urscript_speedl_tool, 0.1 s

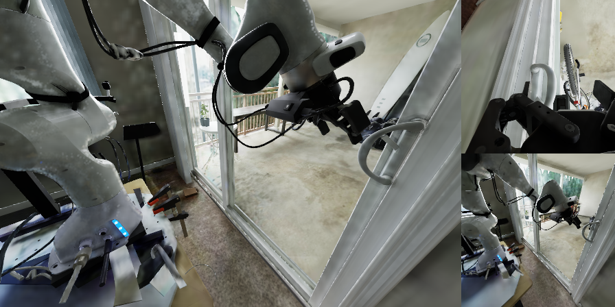R 270 136 341, 61 79 2, -16 10 98, 87. Camera 437, -1 45 89, 100 3 0

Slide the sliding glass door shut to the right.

speedl(in_tool([0.000, 0.000, 0.000, 0.00, 0.00, 0.00]), a=5)
rq_move(0)
